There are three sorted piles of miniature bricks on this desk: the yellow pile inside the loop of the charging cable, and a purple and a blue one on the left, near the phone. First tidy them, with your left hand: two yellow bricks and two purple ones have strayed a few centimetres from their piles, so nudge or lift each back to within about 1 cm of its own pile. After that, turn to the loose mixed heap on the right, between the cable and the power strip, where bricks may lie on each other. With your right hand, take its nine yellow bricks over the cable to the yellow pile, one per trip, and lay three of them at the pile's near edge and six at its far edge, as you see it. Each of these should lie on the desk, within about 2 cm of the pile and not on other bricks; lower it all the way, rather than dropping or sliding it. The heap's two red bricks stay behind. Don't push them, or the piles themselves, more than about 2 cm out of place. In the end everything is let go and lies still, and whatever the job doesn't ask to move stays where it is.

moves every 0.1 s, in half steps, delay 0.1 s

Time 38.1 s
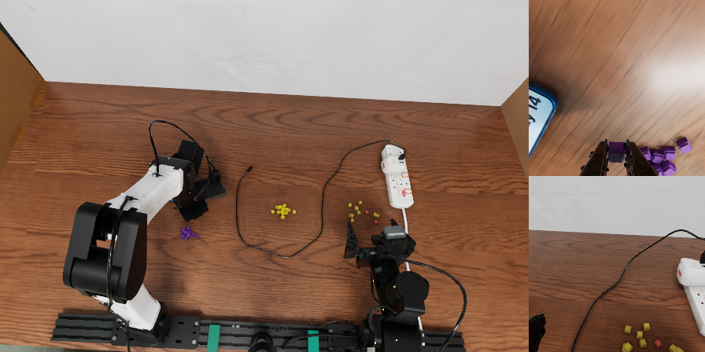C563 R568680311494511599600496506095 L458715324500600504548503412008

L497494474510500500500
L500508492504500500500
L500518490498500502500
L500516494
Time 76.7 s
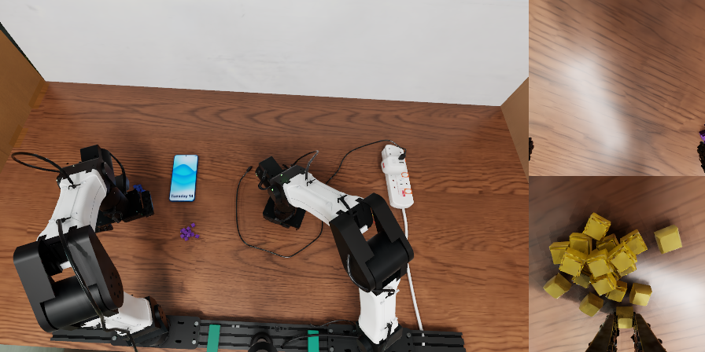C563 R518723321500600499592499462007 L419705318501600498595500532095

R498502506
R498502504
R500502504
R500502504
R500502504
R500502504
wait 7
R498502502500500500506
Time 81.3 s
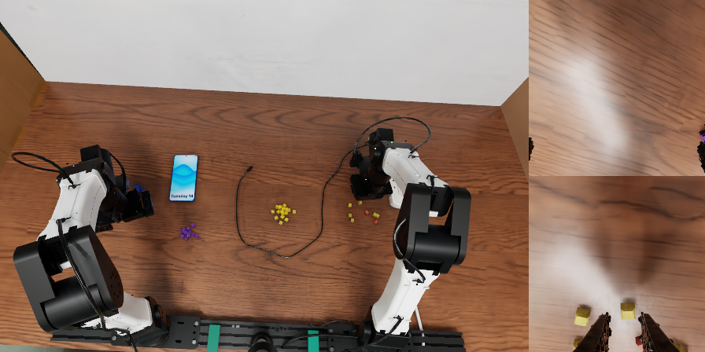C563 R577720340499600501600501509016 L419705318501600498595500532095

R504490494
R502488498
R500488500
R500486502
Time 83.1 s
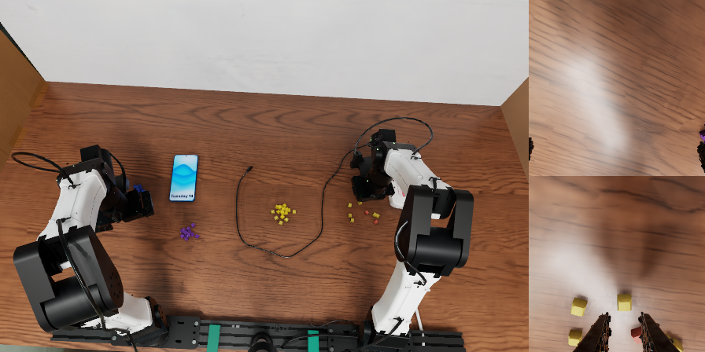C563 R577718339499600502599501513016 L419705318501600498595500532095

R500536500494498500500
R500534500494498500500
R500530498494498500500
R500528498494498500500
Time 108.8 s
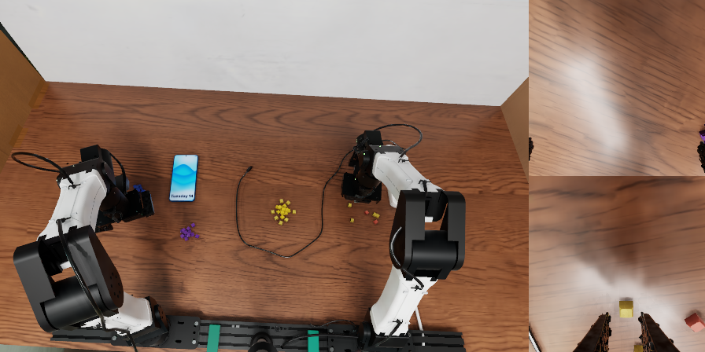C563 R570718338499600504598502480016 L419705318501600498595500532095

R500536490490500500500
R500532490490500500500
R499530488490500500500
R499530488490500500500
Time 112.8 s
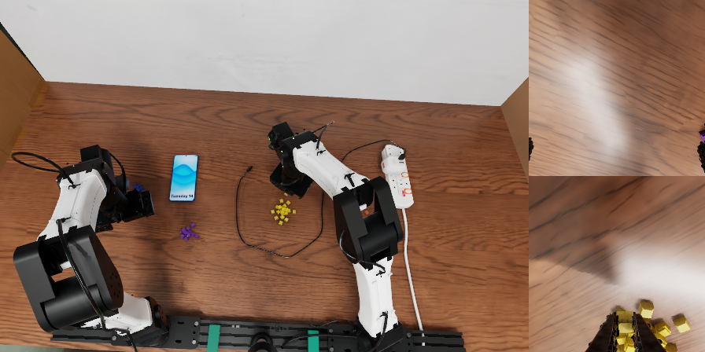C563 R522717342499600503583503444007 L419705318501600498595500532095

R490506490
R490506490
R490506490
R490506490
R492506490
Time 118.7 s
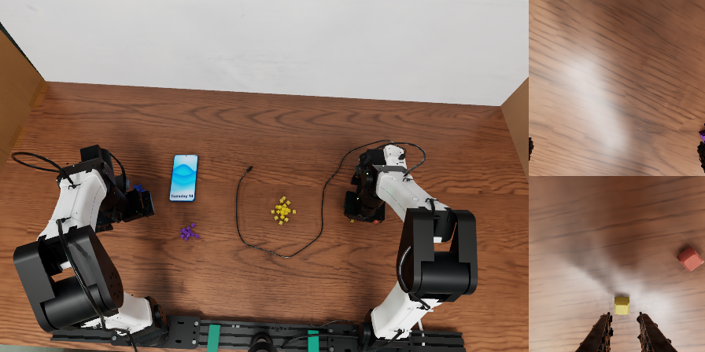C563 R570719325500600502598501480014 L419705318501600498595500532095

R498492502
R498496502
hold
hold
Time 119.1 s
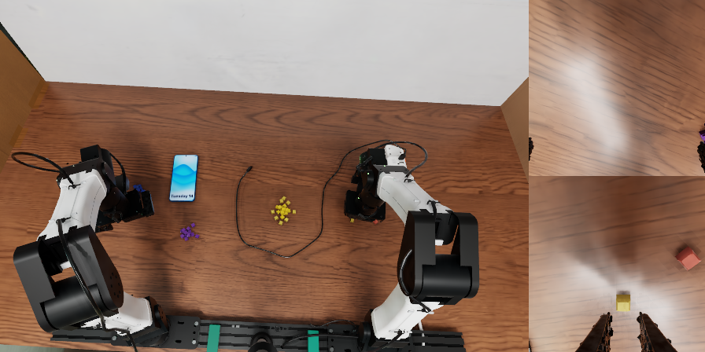C563 R570718325499600503598501480014 L419705318501600498595500532095

hold
R500510500496502500500
R498520500494502500500
R498524500494502500500
R500530500492502500500
R500530498490502500500
R500528496492502500500
R500522500494502500500
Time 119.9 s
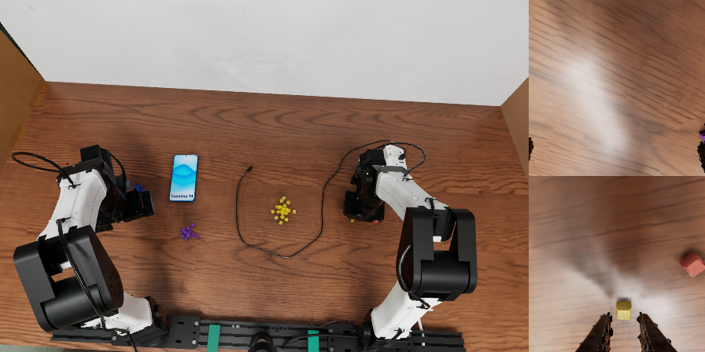C563 R570721325499600502598501480014 L419705318501600498595500532095

R500518498
R500518496494502500500
R500518496494502500500
R500518496494502500500
R498518494492502500500
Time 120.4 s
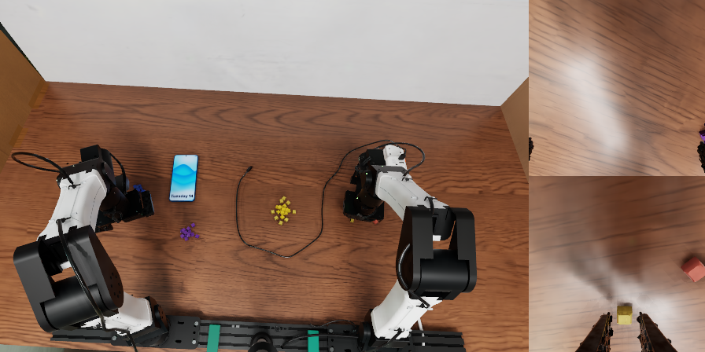C563 R570721325499600502598501480014 L419705318501600498595500532095

R498514496494502500500
R498506500
hold
R500498504
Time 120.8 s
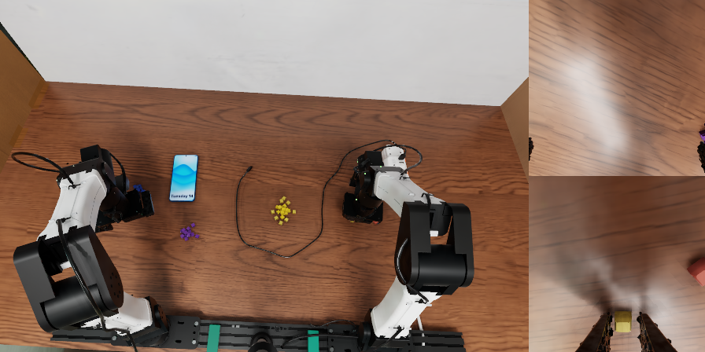C563 R570723325499600499598501480014 L419705318501600498595500532095

R500498504
R498498504
R500498504
R500498504
R500498504
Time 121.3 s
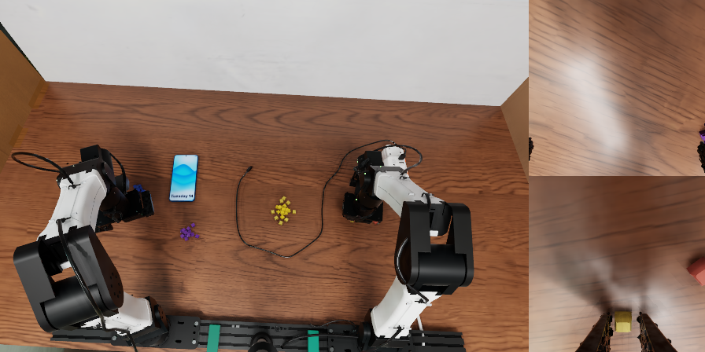C563 R570723325499600499598501479014 L419705318501600498595500532095

hold
hold
hold
R500498500500500500491
R500498500500500500491
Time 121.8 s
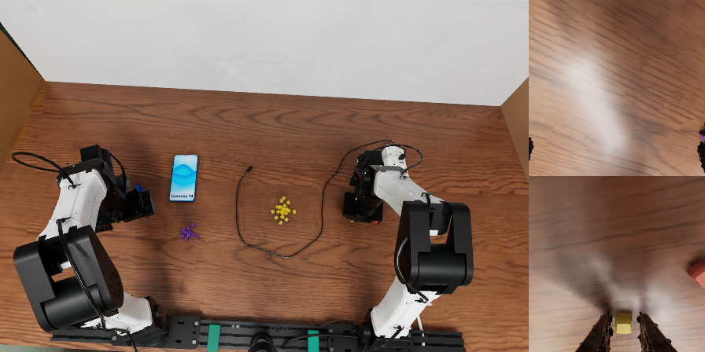C563 R570723325499600499598501479008 L419705318501600498595500532095

hold
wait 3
R498474508510500500500
R499450514518500499500
R498438508518500499500
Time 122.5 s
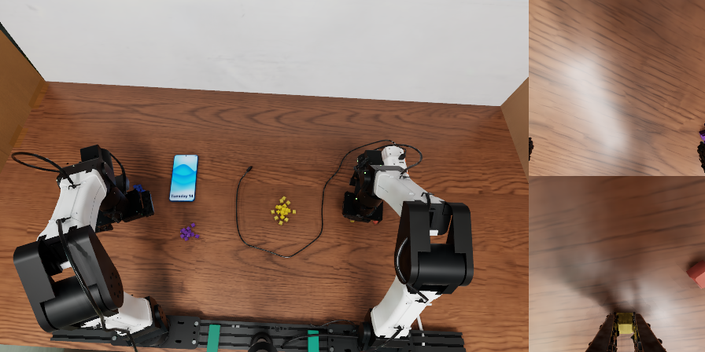C563 R570722326499600501598501479007 L419705318501600498595500532095

R498434502516500499500
R471450515510494500500
R444464535508486500500
R400472547508478500500
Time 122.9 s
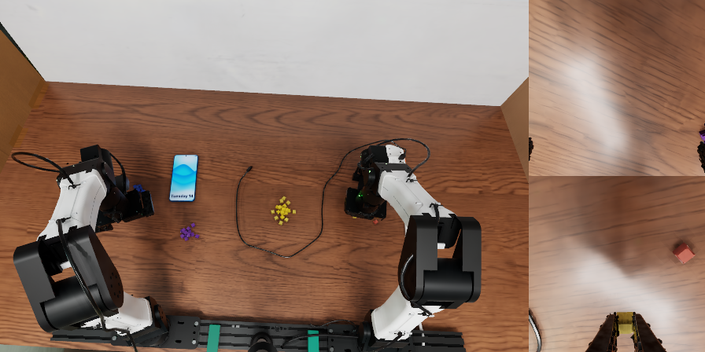C563 R567713328499600506598502482007 L419705318501600498595500532095

R372486540504472500500
R351500531498468500500
R343502531498468498500
R343500533500468498500
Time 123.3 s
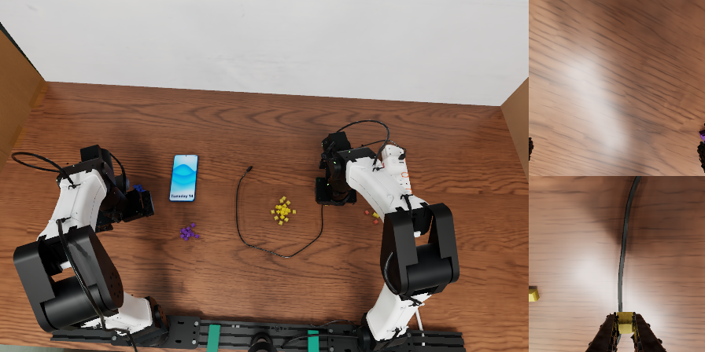C563 R543711335497600507600503501007 L419705318501600498595500532095

R347500533500468498500
R369504528500472500500
R387508525500476500505
R429514513500486498500
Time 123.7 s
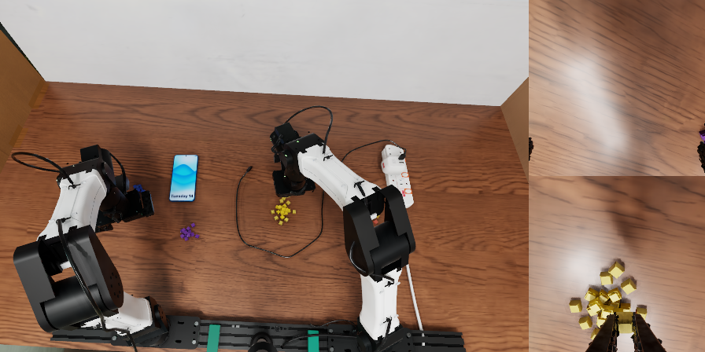C563 R519711341496600505598503519007 L419705318501600498595500532095

R458518508502492498500
R490528492496496496500
R503536484492498494500
R503532486494498494500
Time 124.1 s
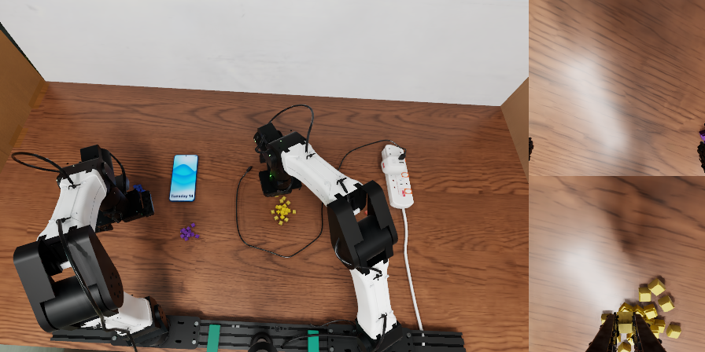C563 R515714341496600504598503522007 L419705318501600498595500532095

R503528488496498494500
R503522488
R501520488
R501520488
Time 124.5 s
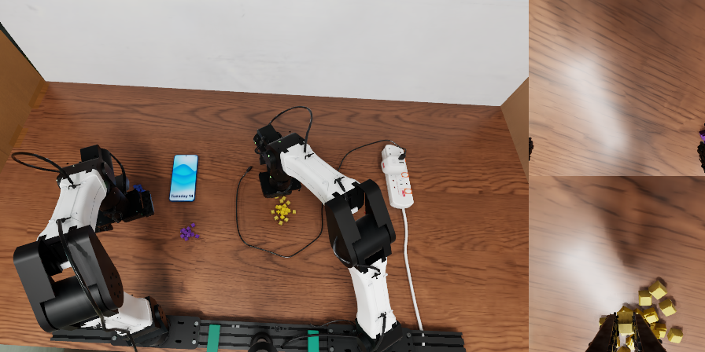C563 R515715341497600503598502522007 L419705318501600498595500532095

R501520488
R501520488
R503518486
R504512490
R504504496
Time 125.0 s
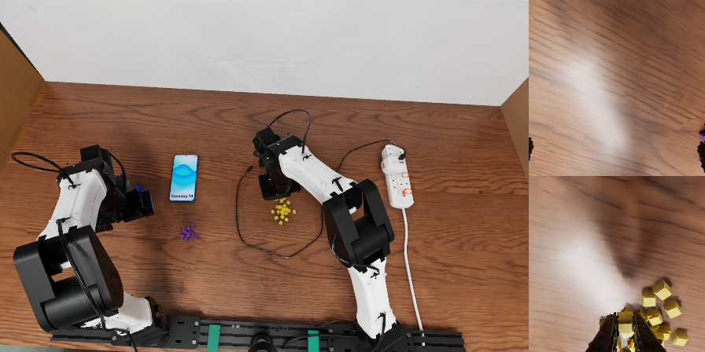C563 R514717339498600501597502523007 L419705318501600498595500532095

hold
hold
hold
hold
hold
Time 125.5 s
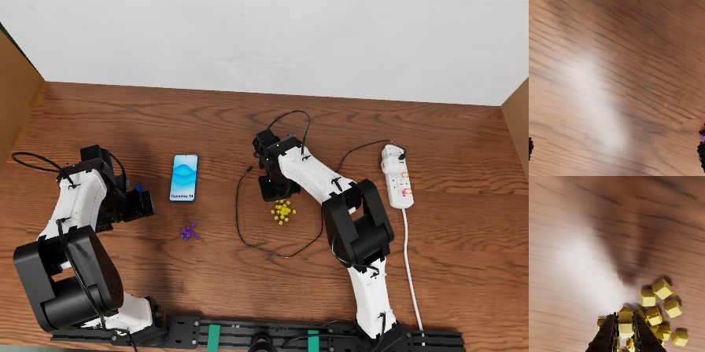C563 R515718339498600501597501523007 L419705318501600498595500532095

hold
hold
R500504502
R500510502498498500500
R500518502
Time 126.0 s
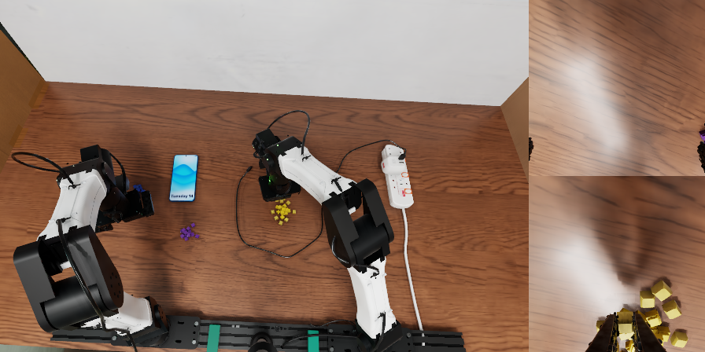C563 R515718339498600502597501523007 L419705318501600498595500532095

R502526500496498498500
R502526500
R502524500
R502520500496498498500
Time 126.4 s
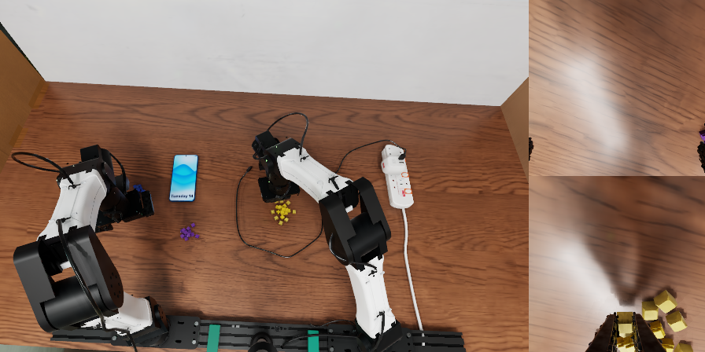C563 R515721340499600501597501523007 L419705318501600498595500532095

R502518498
R502512500
R500504502
R500502502
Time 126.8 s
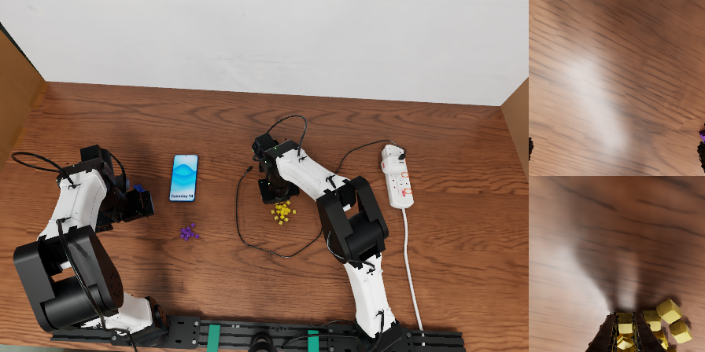C563 R515723339500600500597500523007 L419705318501600498595500532095

hold
hold
hold
hold
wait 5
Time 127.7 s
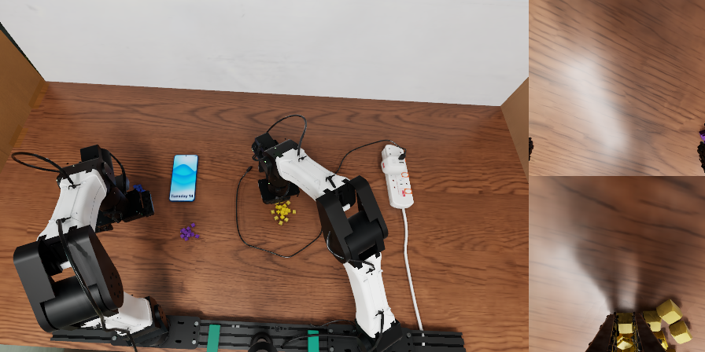C563 R515723339500600499597500524007 L419705318501600498595500532095

R500502502500500500514
R500502502500502500506
hold
hold
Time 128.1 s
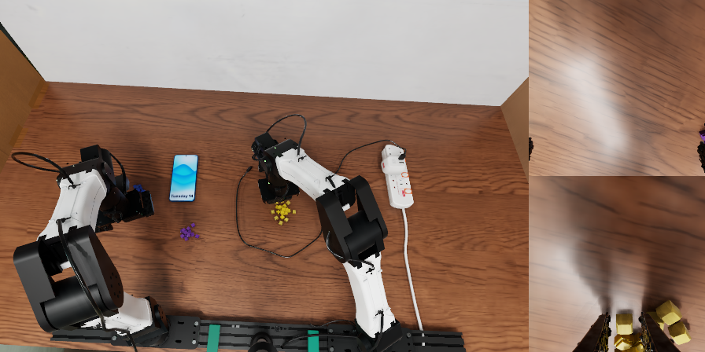C563 R515723339500600499597500524014 L419705318501600498595500532095

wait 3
R498472504506500504500
R494444508512500507500
R496432504512500507500
R498420502512500507500
R520420501512492507508
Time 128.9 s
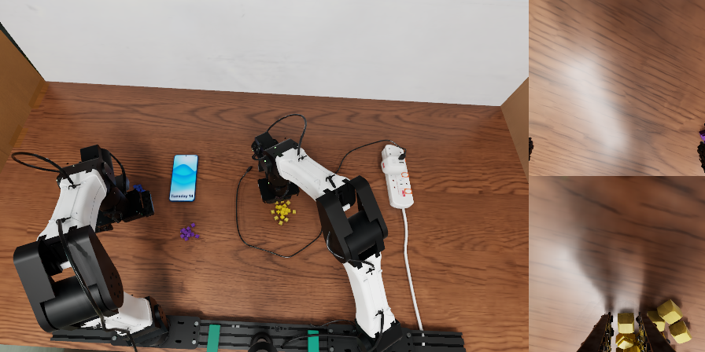C563 R515721340499600500597501524013 L419705318501600498595500532095

R540426500512486505508
R576440493510472504505
R604452489508464502500
R626458486508452500500
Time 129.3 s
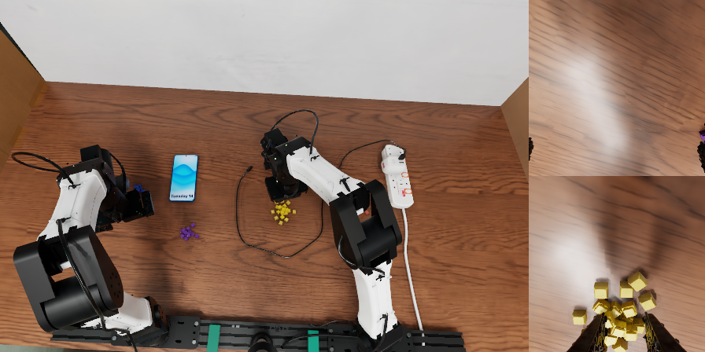C563 R524717338499600501595501532021 L419705318501600498595500532095

R636460486510442500500
R645462481510434498500
R651464479510428498500
R651466479508426496500
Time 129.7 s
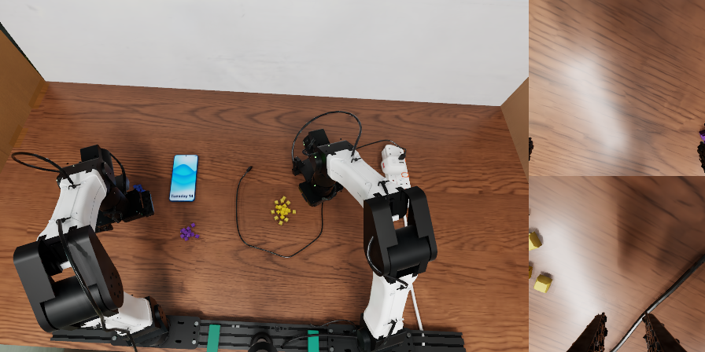C563 R549716336499600501585500553021 L419705318501600498595500532095

R647468479508424496500
R637470480510426496500
R629470478510428496500
R607484477506436498500
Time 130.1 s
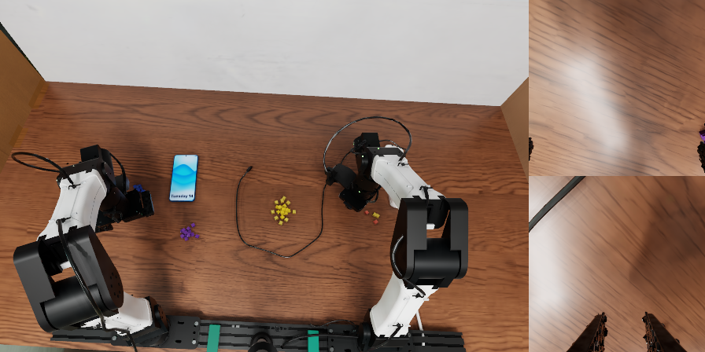C563 R573715334499600501566500576021 L419705318501600498595500532095

R589498476502442498500
R555504481500456498500
R529506485500468500500
R509510488500480500500
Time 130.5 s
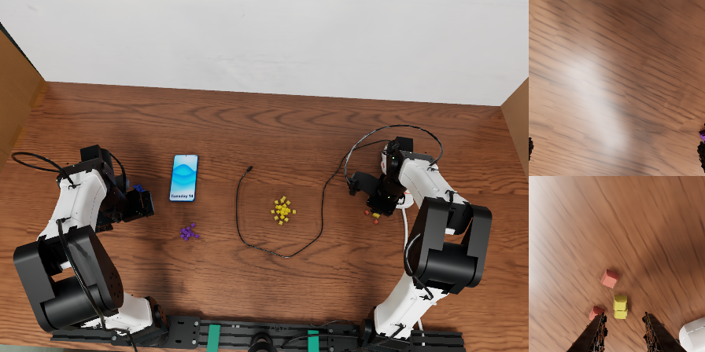C563 R585716333500600502548498588021 L419705318501600498595500532095

R503512486498488502500
R501510486496494502500
R501506488
R501500488
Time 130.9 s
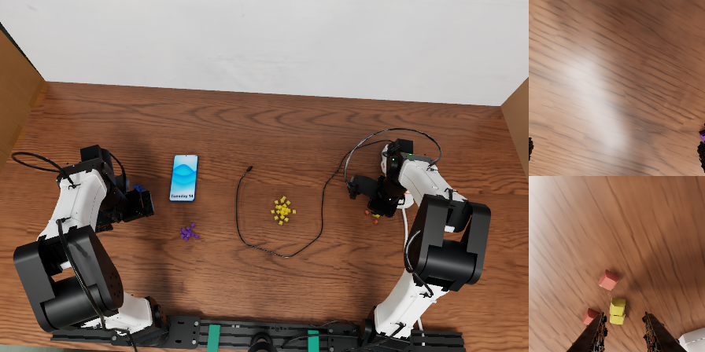C563 R585719333500600500544500590021 L419705318501600498595500532095

R502496490
R502494492
R502494492
R502494490
R502494492
R500492496
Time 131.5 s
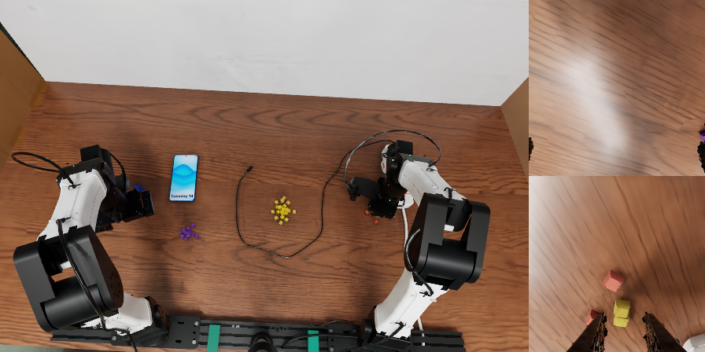C563 R585720331500600499544501590021 L419705318501600498595500532095

R500490502
R498490502
R498488502
R498490502
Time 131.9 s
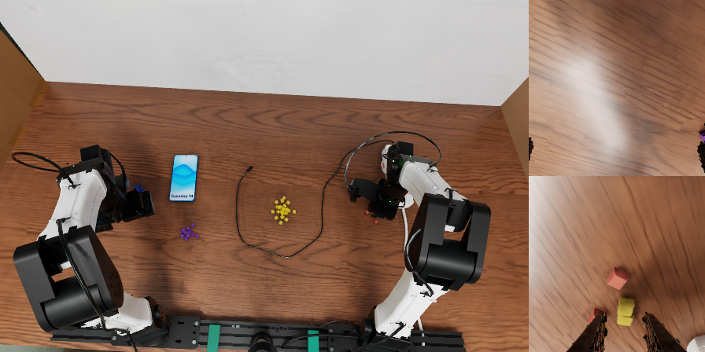C563 R585719331500600499543501590021 L419705318501600498595500532095

R498494502
hold
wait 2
R498510500498498502500
R500520502
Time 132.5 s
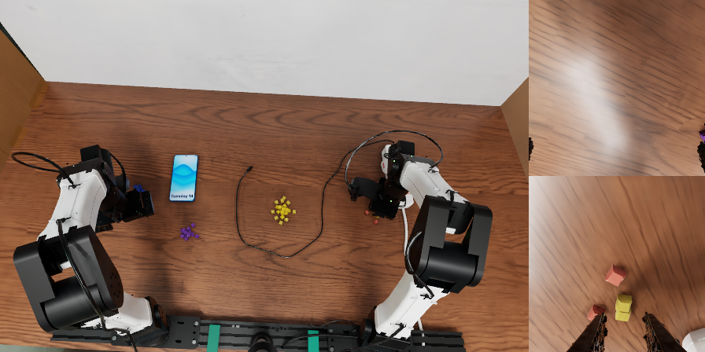C563 R585718331500600500543500590021 L419705318501600498595500532095

R500526500496498502500
R500530498494498502500
R498532494492498502500
R498534492490498502500
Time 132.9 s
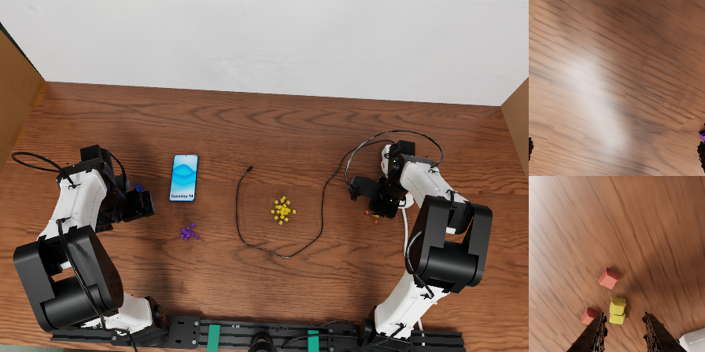C563 R585719333499600502542498591021 L419705318501600498595500532095

R498532492490500502500
R500528492492500502500
R498524494492500500500
R500522494492500500500
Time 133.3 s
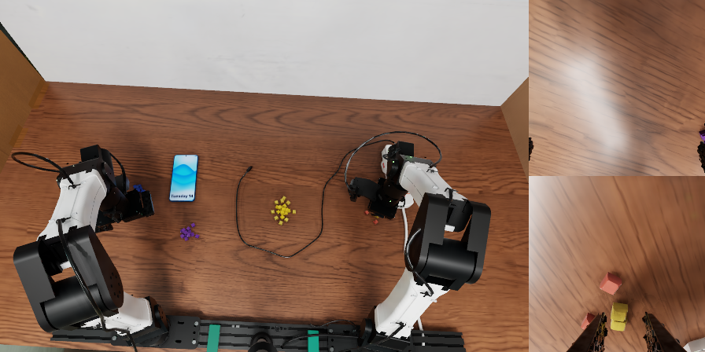C563 R585720332499600501542499591021 L419705318501600498595500532095

R500522494492500500500
R498522494494500500500
R500516496
R500508498
R500506498
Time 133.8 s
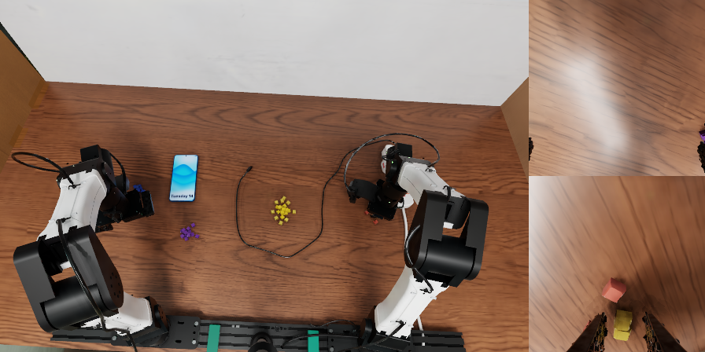C563 R585722332498600499542502591021 L419705318501600498595500532095

R500504500
hold
hold
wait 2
R500500500498500500485
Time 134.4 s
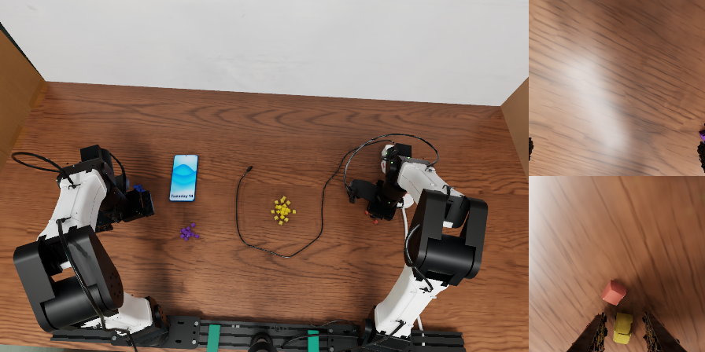C563 R585723332498600499542502591021 L419705318501600498595500532095

R500500498498500500485
R500500500500500500494
hold
hold
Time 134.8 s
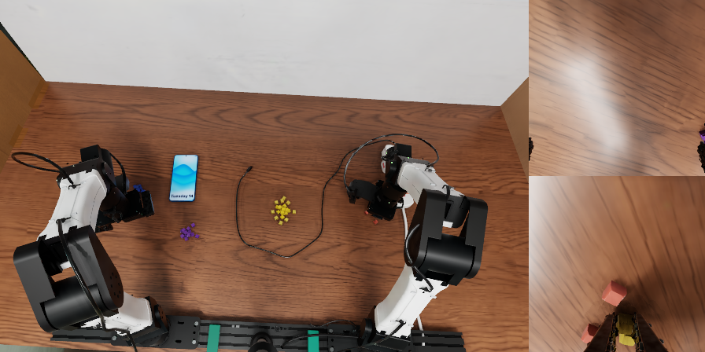C563 R585723332498600498542502591008 L419705318501600498595500532095

hold
R500472506508500498500
R503446512514500497500
R500436508516500495500
R500428508516500495500
R481428523518508497500
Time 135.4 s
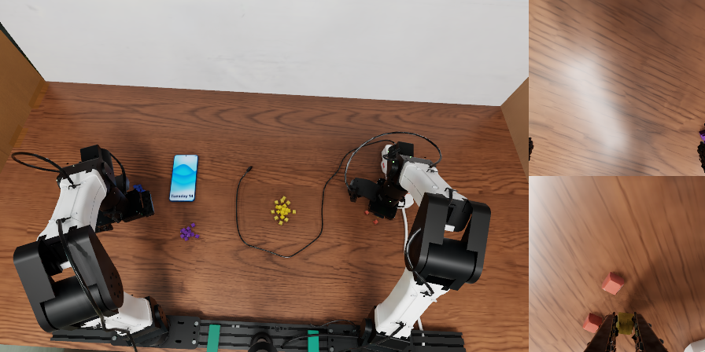C563 R585718332499600502542498591008 L419705318501600498595500532095

R462430540518516497500
R426450545514528499500
R400468545508538502500
R378476538506550504500
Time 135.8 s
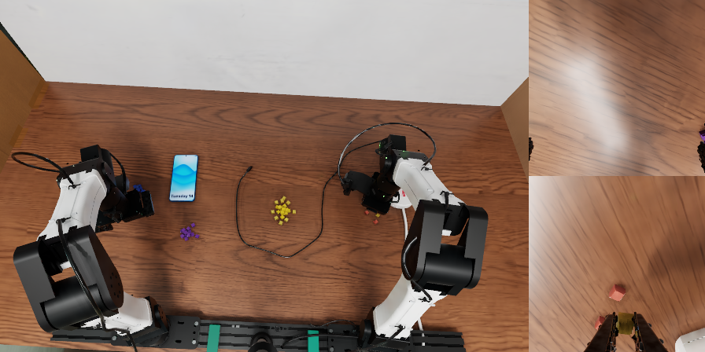C563 R575714335499600503548497587008 L419705318501600498595500532095

R366480540504560506500
R354486539504568506500
R348488539504572506500
R346486537504576506500
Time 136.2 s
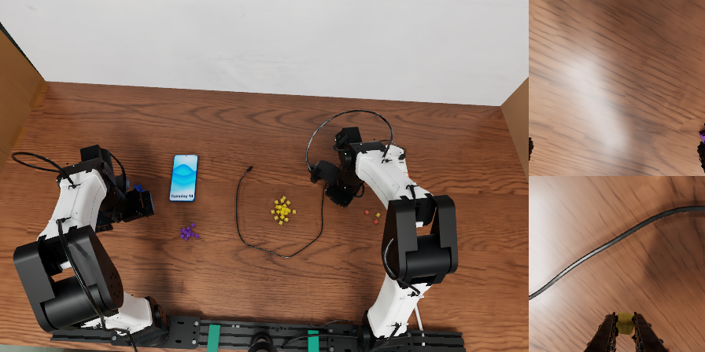C563 R551713339498600503567499574008 L419705318501600498595500532095

R348484539504576508500
R359484536504574508500
R367486534504570508500
R385488531504562508500
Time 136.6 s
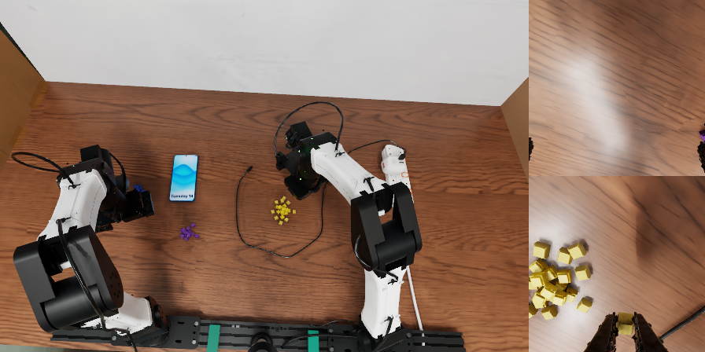C563 R527713342498600502587501550008 L419705318501600498595500532095

R399490527504554508500
R431496521504540506500
R457500516504530506500
R482510503500518502500
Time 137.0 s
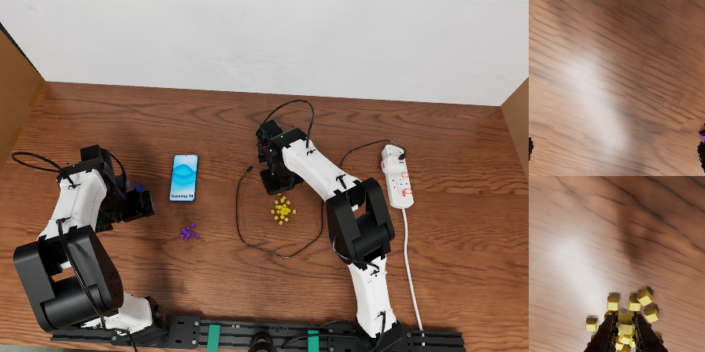C563 R515715343497600503595502532008 L419705318501600498595500532095

R496518494496512498500
R494516496498506500500
R494514498
R494508498
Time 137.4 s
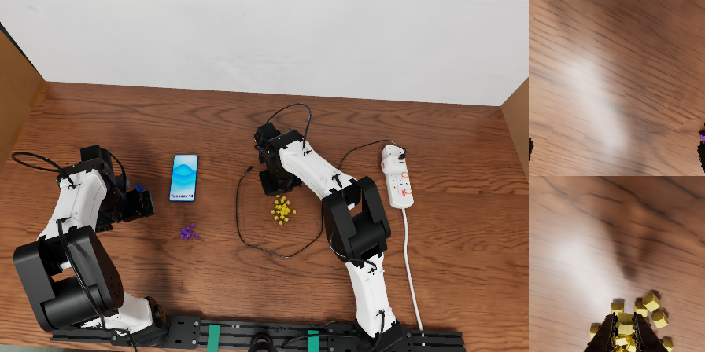C563 R515717343498600501596501528008 L419705318501600498595500532095

R494506496
R494504496
R494504496
R494504496
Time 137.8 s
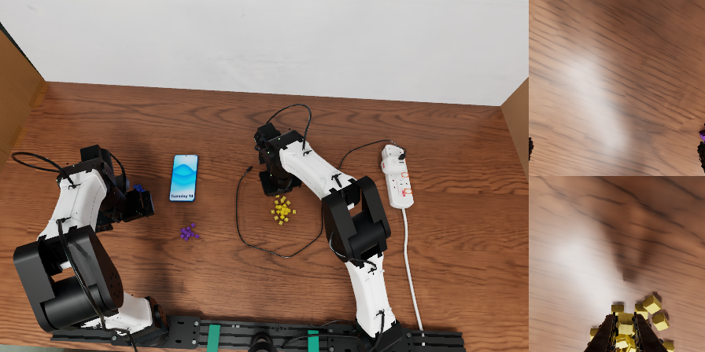C563 R515717343498600501596501528008 L419705318501600498595500532095

R494502496
R494500498
hold
hold
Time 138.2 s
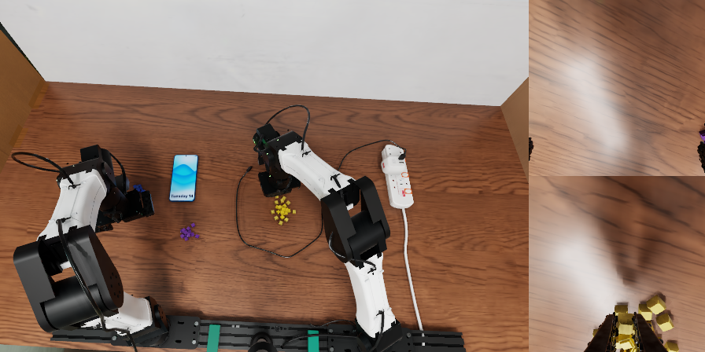C563 R515718343498600501596501527008 L419705318501600498595500532095

hold
R500514500498500498500
R500526502496498496500
R500530500
R498522504
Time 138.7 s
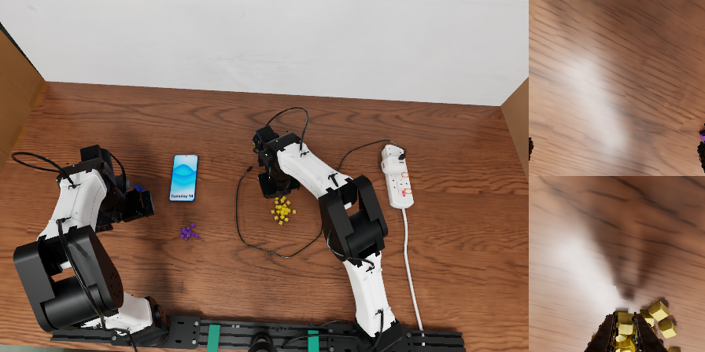C563 R515722342500600498596501527008 L419705318501600498595500532095

R496510506
R498512506
R500512502
R502508498
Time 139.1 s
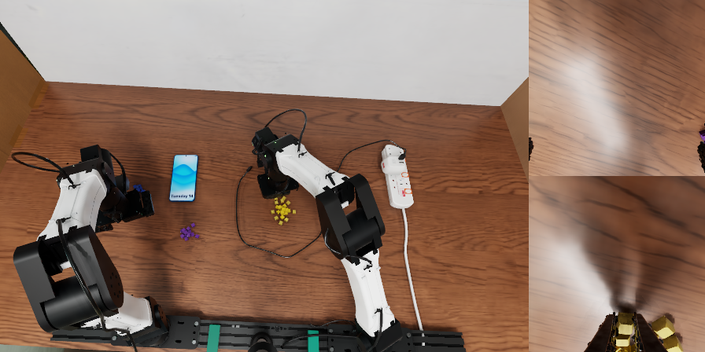C563 R514723343499600500596501527008 L419705318501600498595500532095

hold
hold
hold
R502502498498498498506
R502502498498498498506
